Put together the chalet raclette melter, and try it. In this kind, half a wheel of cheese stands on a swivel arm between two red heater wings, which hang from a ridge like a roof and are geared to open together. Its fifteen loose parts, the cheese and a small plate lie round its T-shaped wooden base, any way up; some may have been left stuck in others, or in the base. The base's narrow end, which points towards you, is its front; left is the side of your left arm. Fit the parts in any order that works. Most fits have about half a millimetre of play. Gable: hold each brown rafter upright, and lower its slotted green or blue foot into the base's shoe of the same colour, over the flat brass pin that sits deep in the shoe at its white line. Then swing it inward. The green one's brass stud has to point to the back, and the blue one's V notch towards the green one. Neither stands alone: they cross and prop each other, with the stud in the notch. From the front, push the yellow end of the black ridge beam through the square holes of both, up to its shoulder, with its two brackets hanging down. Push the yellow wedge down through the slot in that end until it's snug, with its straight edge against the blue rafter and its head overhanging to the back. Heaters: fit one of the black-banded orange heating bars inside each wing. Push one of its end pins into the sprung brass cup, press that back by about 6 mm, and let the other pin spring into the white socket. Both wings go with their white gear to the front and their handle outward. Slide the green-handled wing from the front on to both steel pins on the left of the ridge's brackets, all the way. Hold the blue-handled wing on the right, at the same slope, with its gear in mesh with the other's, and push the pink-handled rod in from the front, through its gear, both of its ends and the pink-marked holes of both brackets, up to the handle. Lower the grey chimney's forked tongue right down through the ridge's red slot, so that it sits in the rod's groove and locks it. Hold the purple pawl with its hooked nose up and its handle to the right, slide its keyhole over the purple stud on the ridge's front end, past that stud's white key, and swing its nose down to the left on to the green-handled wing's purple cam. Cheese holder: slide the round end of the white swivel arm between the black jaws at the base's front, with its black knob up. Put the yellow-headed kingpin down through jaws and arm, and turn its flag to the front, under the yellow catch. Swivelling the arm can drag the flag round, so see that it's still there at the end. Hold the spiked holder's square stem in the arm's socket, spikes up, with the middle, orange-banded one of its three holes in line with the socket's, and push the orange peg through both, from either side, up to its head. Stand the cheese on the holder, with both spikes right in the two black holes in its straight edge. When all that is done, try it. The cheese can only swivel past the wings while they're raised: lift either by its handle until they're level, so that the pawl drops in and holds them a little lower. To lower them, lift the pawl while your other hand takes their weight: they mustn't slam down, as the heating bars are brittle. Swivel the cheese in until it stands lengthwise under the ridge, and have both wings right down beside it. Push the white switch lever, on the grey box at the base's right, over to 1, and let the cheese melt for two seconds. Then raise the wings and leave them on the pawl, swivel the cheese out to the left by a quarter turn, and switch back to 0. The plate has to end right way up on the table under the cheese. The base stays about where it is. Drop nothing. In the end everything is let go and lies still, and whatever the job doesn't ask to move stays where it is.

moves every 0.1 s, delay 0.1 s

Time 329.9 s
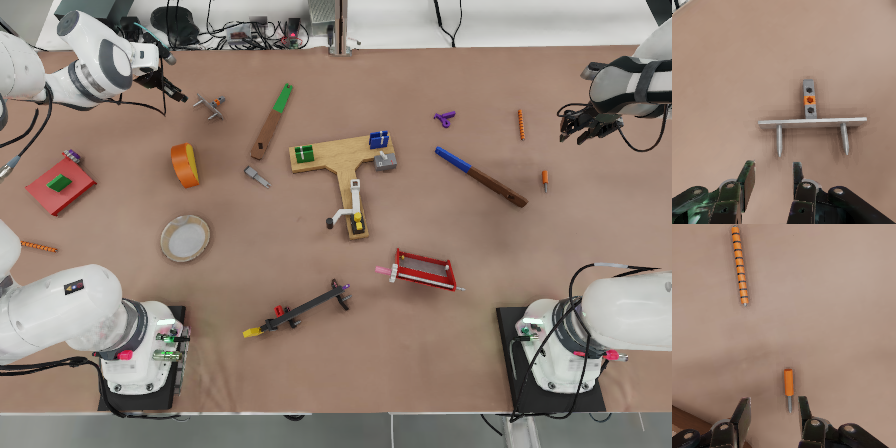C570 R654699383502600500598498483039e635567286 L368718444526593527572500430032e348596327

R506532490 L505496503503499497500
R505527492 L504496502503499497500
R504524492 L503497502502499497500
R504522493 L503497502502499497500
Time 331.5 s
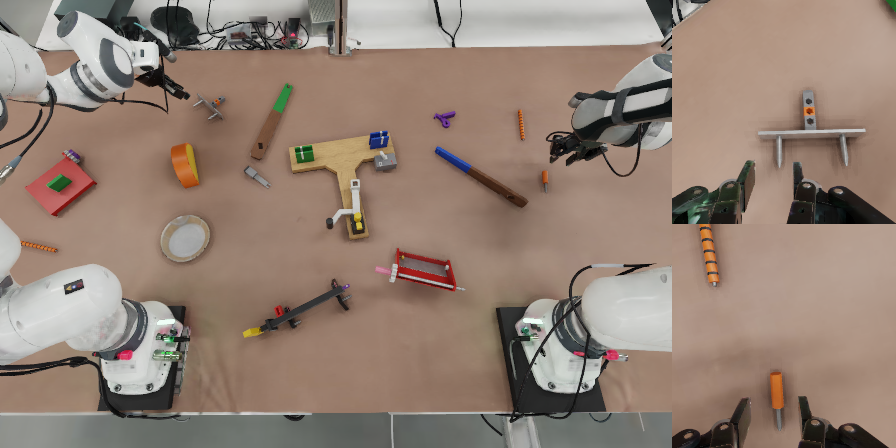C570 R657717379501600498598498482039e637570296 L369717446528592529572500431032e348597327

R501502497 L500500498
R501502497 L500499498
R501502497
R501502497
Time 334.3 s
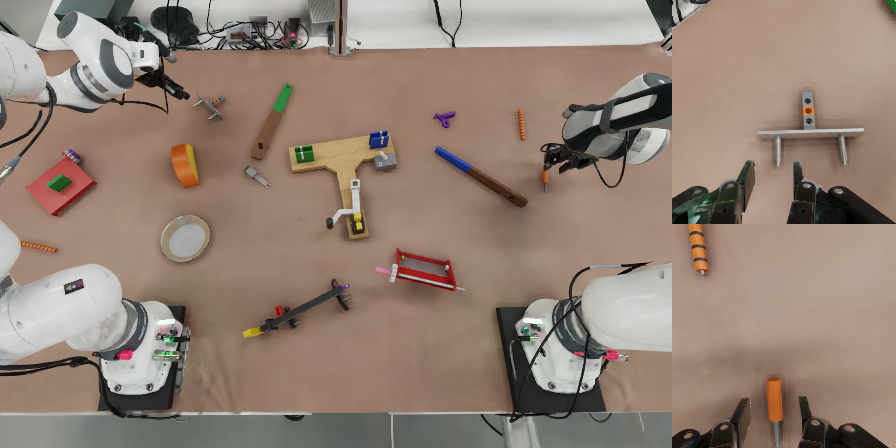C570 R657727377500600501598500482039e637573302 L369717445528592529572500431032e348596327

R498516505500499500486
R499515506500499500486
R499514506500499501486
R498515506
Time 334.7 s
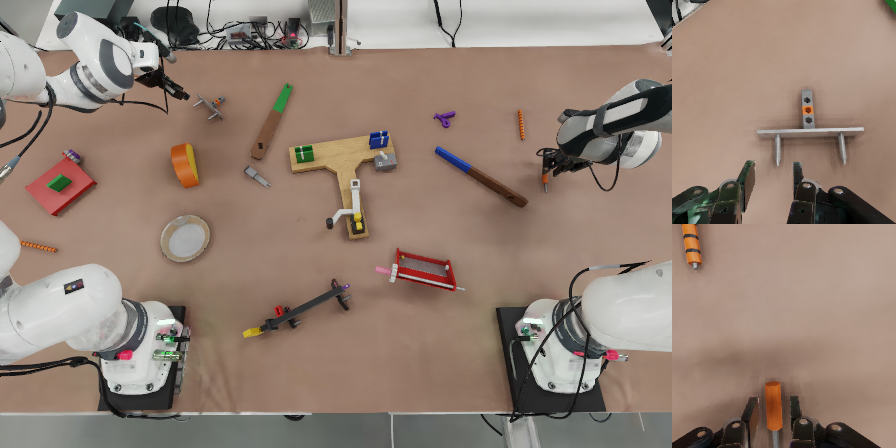C570 R657730377500600501599500483025e638575305 L369717445528592529572500431032e348596327

R498513506
R498510506
R498508506
R498506506
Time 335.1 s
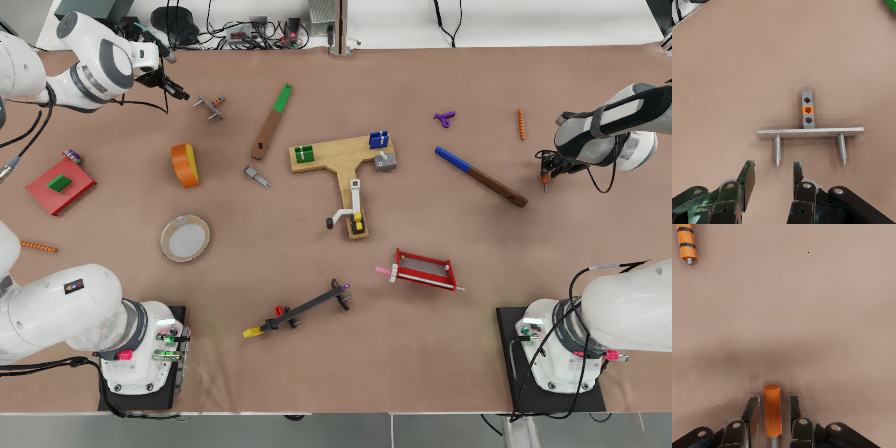C570 R657733377500600501599500484025e638576307 L369717445528592529572500431032e348596327

R498505506
R498505506
R498505506
R499505505
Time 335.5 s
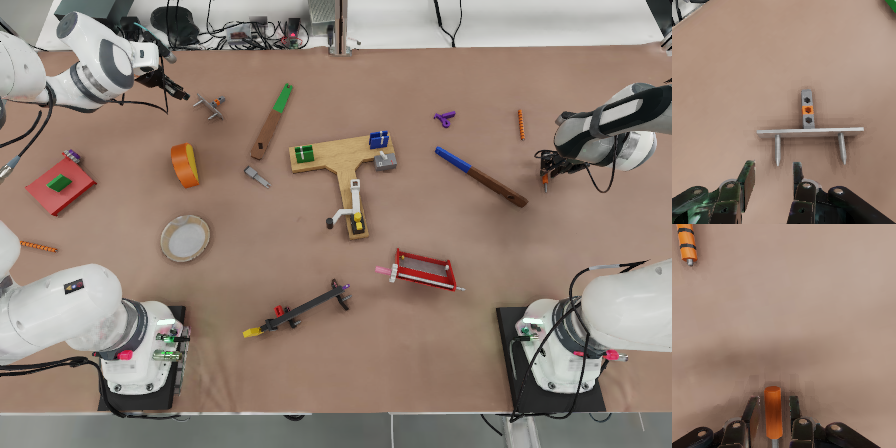C570 R656733377500600501599500484025e638577308 L369717445528592529572500431032e348596327

R499504503
R500502502
hold
hold
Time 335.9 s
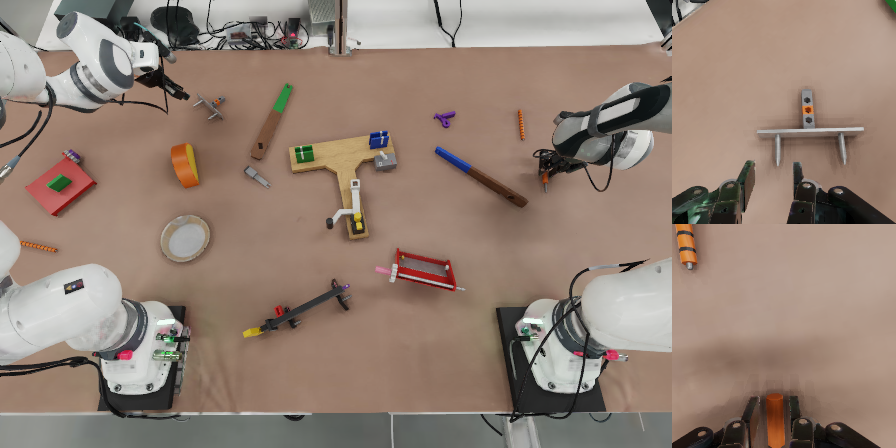C570 R656734378499600501599501484025e639578309 L369717445528592529572500431032e348596327

R500501500
R500502499
R500504499
R500505499
R500505500
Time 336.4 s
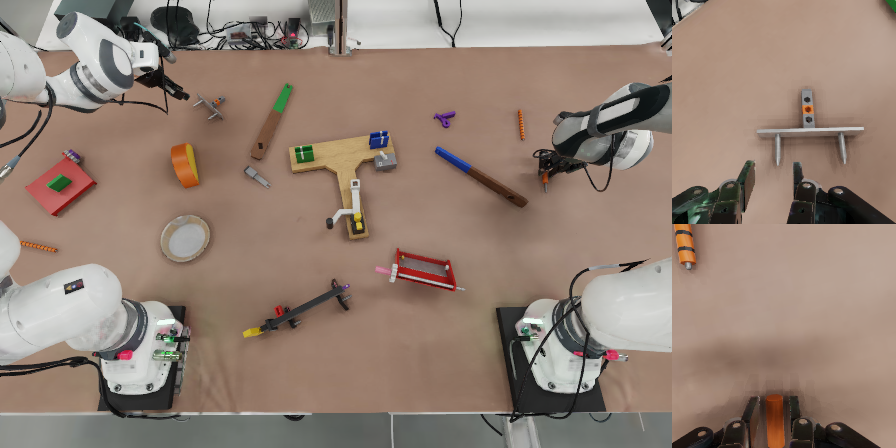C570 R656735378499600500599501484025e639578310 L369717445528592529572500431032e348596327

R500505500
R500505501
R500505501
R500505501
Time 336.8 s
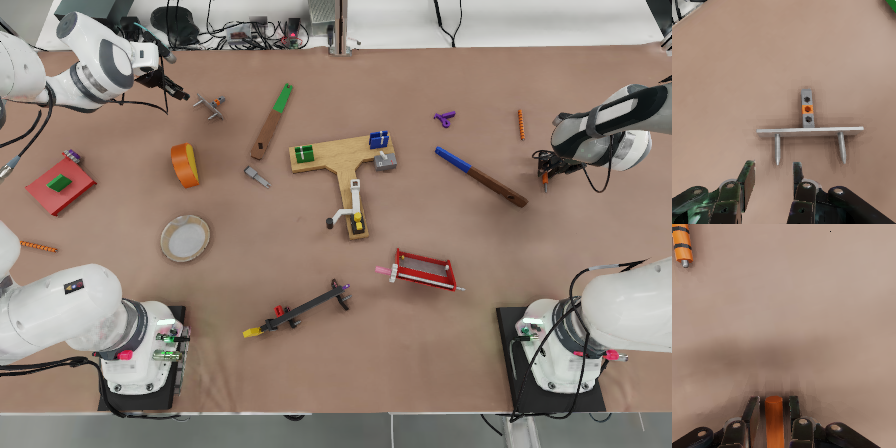C570 R656735378499600500599501484025e639578310 L369717445528592529572500431032e348596327

R499505500
R500500500
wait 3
L504512504
R500499499 L507522508
L507523508
L510529512
L509530516
L508530520503499499500
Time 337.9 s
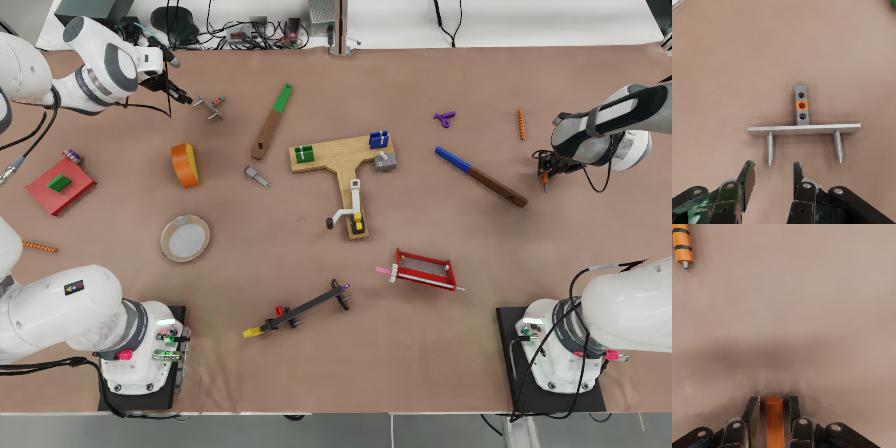C570 R656735379499600501599501484025e639578310 L371721444528592527571498430032e348598328

L507527520503499499500
L505525520503499499500
L504521519503499500500
L504519519504499500500
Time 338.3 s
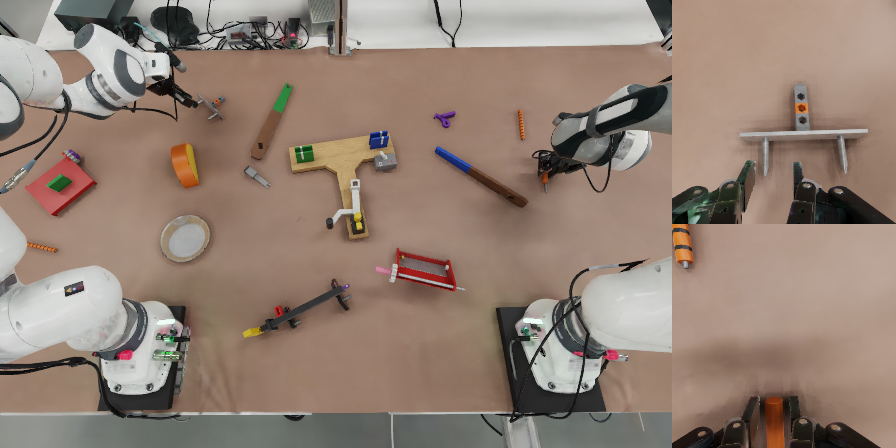C570 R656735379499600501599501484025e639578310 L373727445529592526572497430032e349602331

L503517517504499501500
L503517516503499501500
L503517516503499501500
L503517516503499501500
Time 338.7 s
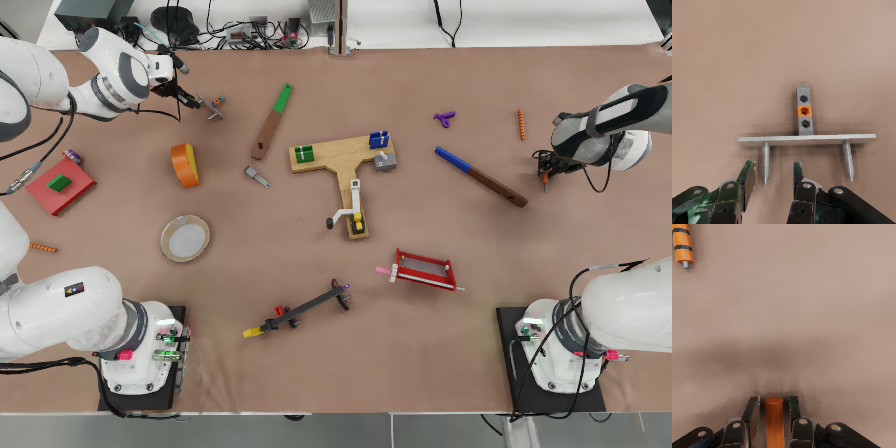C570 R656735379499600501599501484025e639578310 L374729446529592527572498430032e349604332

L503515516503499501500
L502513515503499501500
L501512514503499500500
L500510513503499500500
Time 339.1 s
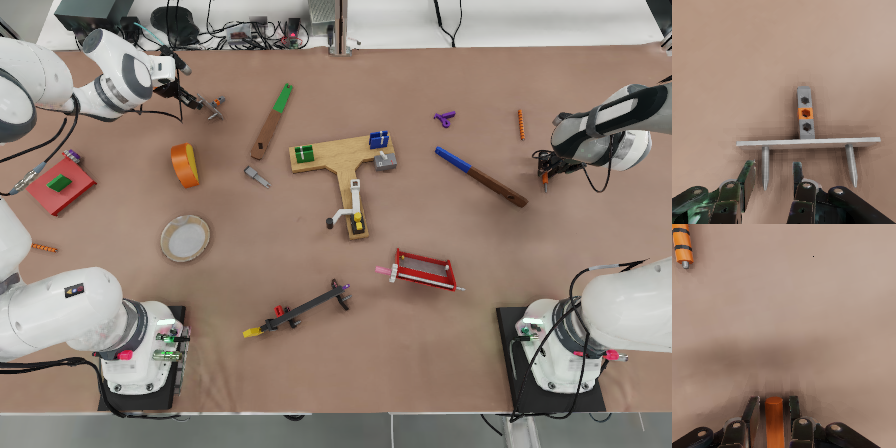C570 R656735379499600501599501484025e639578310 L374731447529592527572498430032e349605333

L500510512
L500510512
L500510512
L500510512
L500510512
L500510512
L501509510
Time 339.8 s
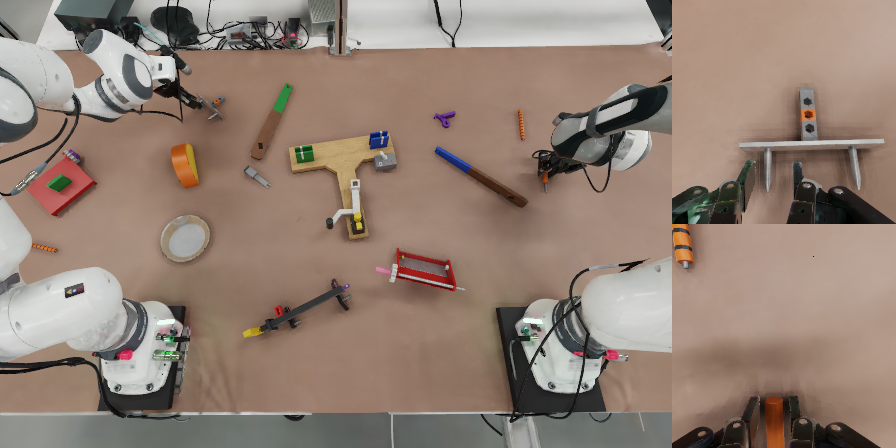C570 R656735378499600501599501484025e639578310 L374731448529592528572498431032e349606334

L502507508
L503503505
L503499503
L502497502
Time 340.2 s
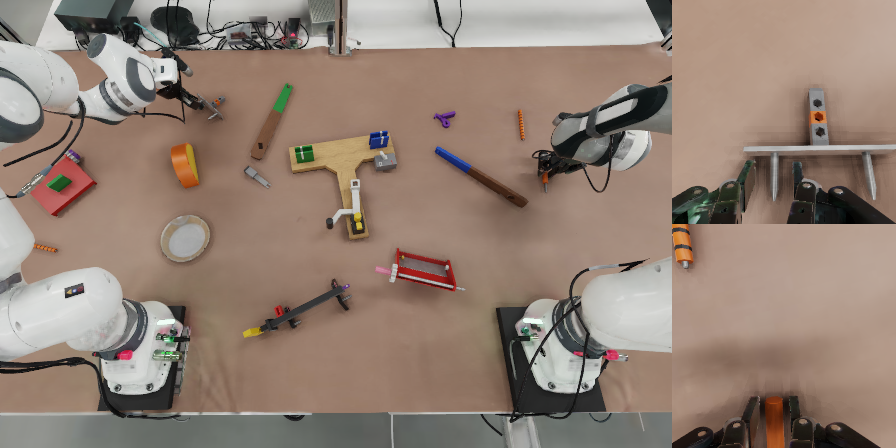C570 R656736378499600500599501484025e639578310 L374734450529591529573499431032e349609335

L502497501
L502498501
L502498500
L502498500
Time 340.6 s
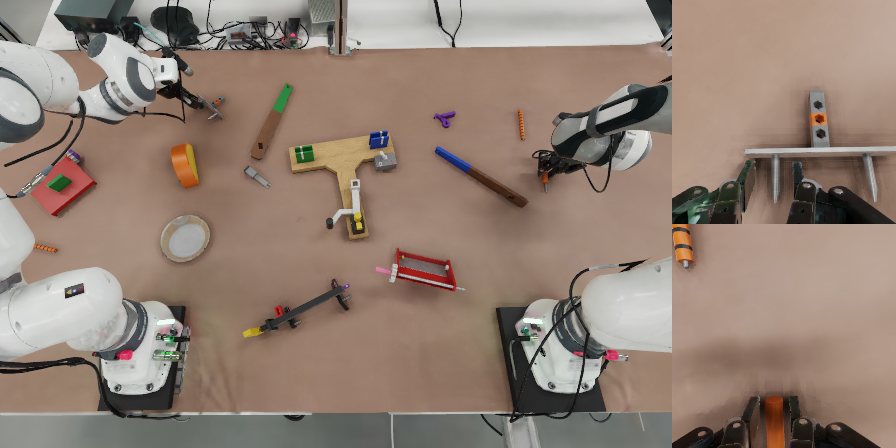C570 R656735378499600500599501484025e639578310 L374734450529591529573499431032e349609335

L501498500
hold
hold
hold
hold
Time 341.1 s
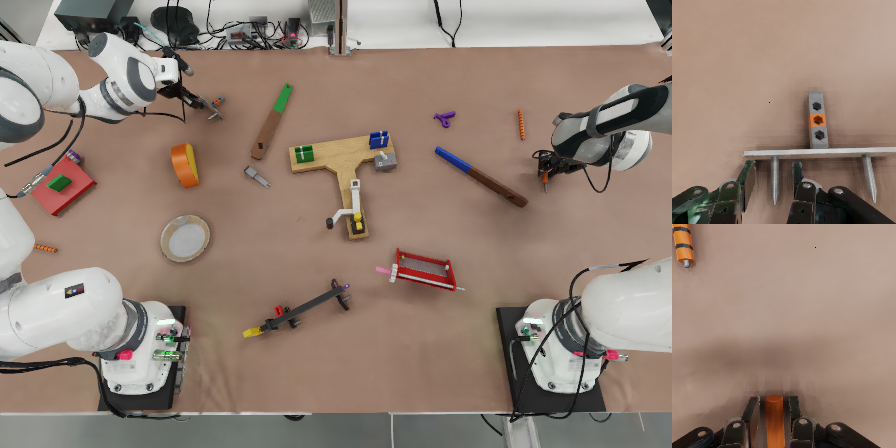C570 R656735378499600500599501484025e639578310 L374734450529591529572500431032e349609335

hold
R500501500500500499475 L499499499500500500468
R500501500500500499475 L499499499500500500468
R500501500500500499476 L499499499500500500469
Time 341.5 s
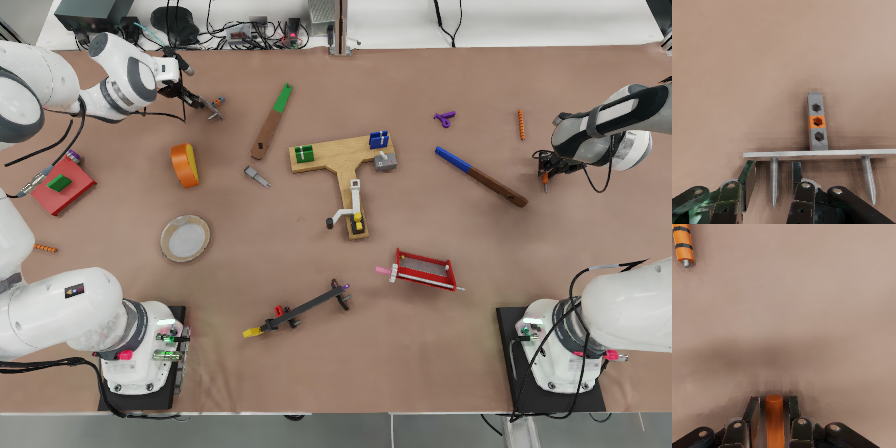C570 R656735378499600500599501484019e639578310 L375733450529591530572500431023e349609335

R500500501500501499486 L499499499500500500485
R500500501500501500486 L499500499500500500493
R500500501500501500486 L499499499500500500493
R499500501 L499499499500500500493
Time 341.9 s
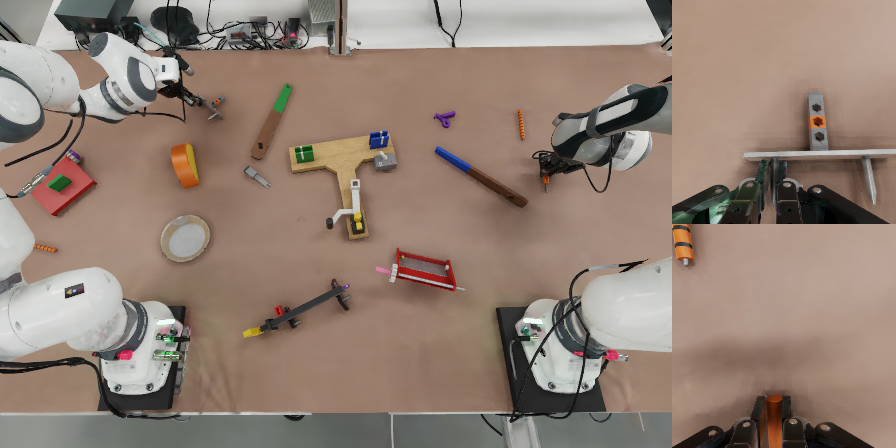C570 R656735378500600500599500484013e639578310 L374733450529591530572500431007e349609335

hold
hold
hold
hold
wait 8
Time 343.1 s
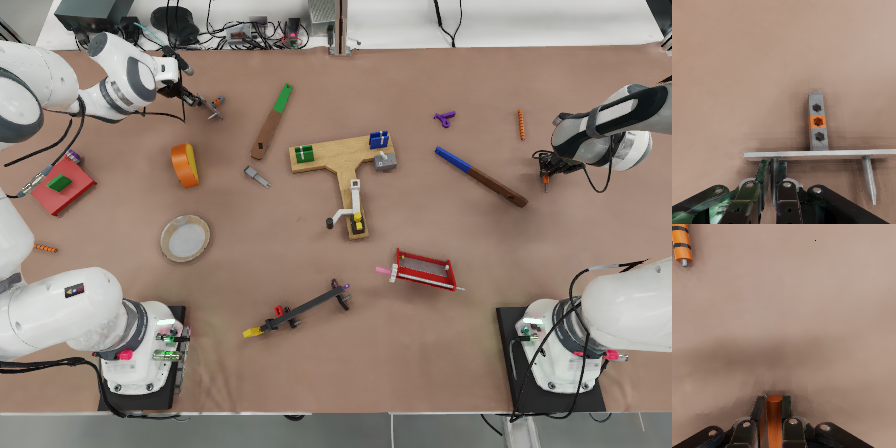C570 R656735378500600500599500484013e639578310 L374733450529591530572500431007e349608335

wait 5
L500486499
L500472499
L505460495498498499493
L510452489495496499493
L512455484493496498493
L520461477491493497493
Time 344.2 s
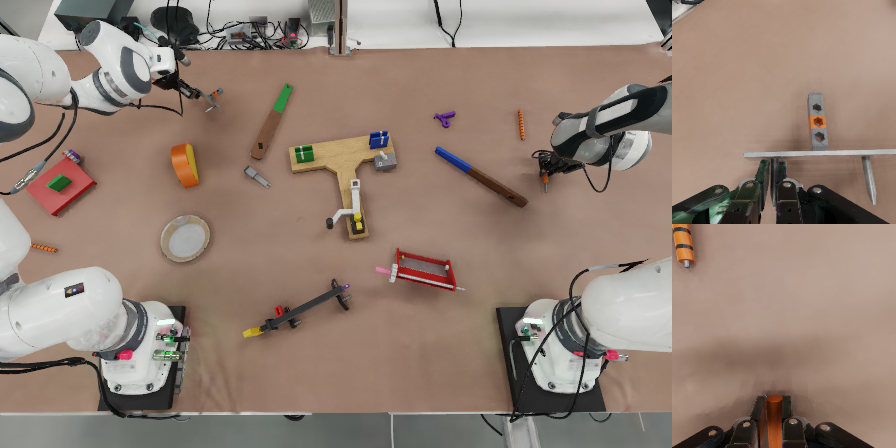C570 R656735378500600500599500484013e639578310 L376724451529591530574499432007e350604332

L527469472488490496493
L531476471488488495493
L536478470487487495493
L538479470486486494493
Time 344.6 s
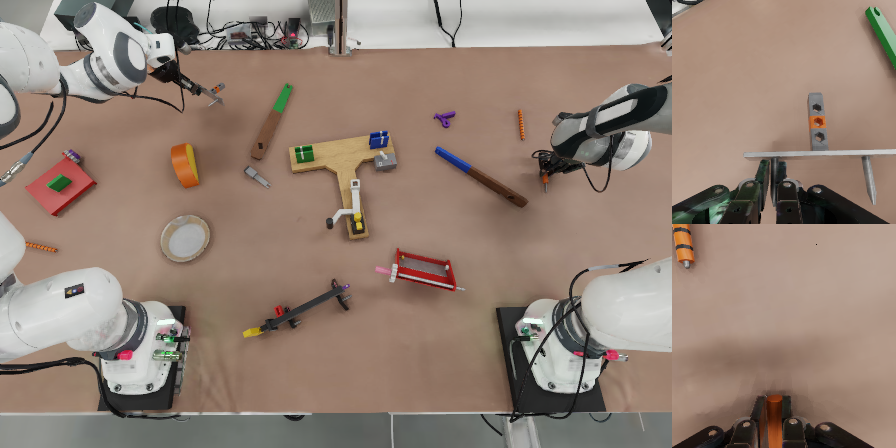C570 R656735378500600500599500484013e639578310 L382715445529593524580490440007e353596328

L534480473487487494493
L533479473487486494493
L533479472487485494493
L530481474488487494493
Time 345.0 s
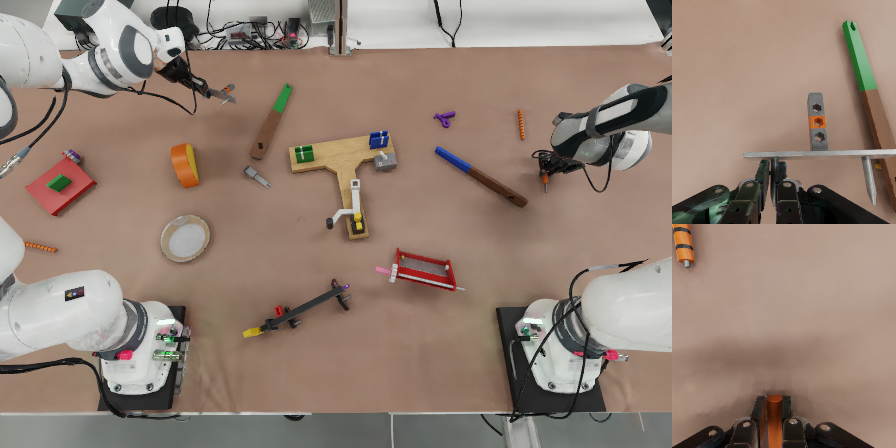C570 R656735378500600500599500484013e639578310 L393710437532593516586479454007e357591325

L533480473488487494493
L535480472487486494493
L533481475488487494493
L535480474488486494493
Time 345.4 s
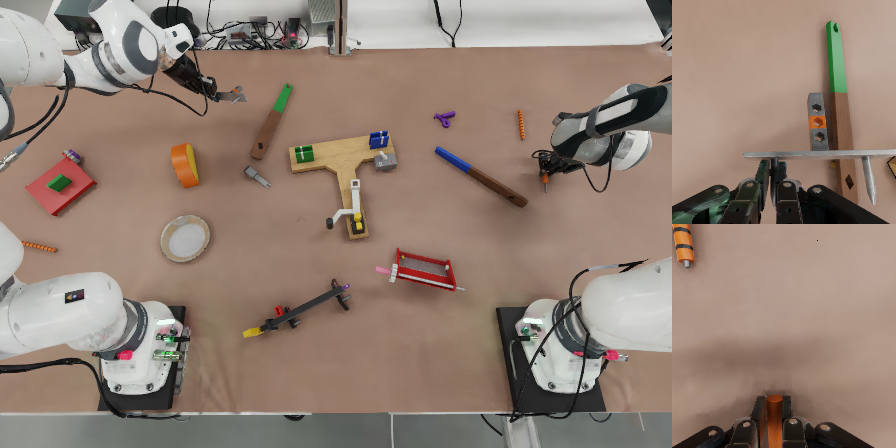C570 R656735378500600500599500484013e639578310 L402706430534593509590470469007e361587321

L537480473487485493493
L534481475488487493493
L536481474488487493493
L538480473487486493493
